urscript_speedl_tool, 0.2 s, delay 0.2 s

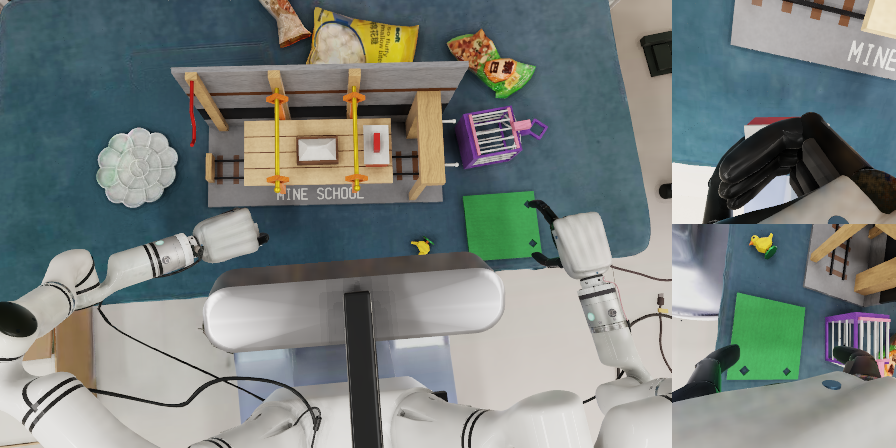R 368 978 136, -43 85 30, -17 -40 90, 89, tips -2 79 137, -11 157 146, -18 70 92, -34 75 80, -51 77 69. L -187 1041 127, 1 100 2, 97 -1 22, 70, tips 1 85 132, 16 146 147, 20 69 88, 37 74 78, 53 78 69. Camera 1127, 0 99 15, 100 0 0

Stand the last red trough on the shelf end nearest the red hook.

speedl(in_tool([0.000, 0.000, 0.000, 0.00, 0.00, 0.00]), a=5) # right
rq_move(26) # right
set_thumb([0.000, 0.000, 0.000]) # right
set_index([0.000, 0.000, 0.000]) # right
set_middle([0.000, 0.000, 0.000]) # right
set_ring([0.000, 0.000, 0.000]) # right
set_little([0.000, 0.000, 0.000]) # right
speedl(in_tool([0.061, 0.013, -0.149, -0.11, 0.11, -0.75]), a=5) # left
rq_move(193) # left
set_thumb([0.000, 0.000, 0.000]) # left
set_index([0.000, 0.000, 0.000]) # left
set_middle([0.000, 0.000, 0.000]) # left
set_ring([0.000, 0.000, 0.000]) # left
set_little([0.000, 0.000, 0.000]) # left
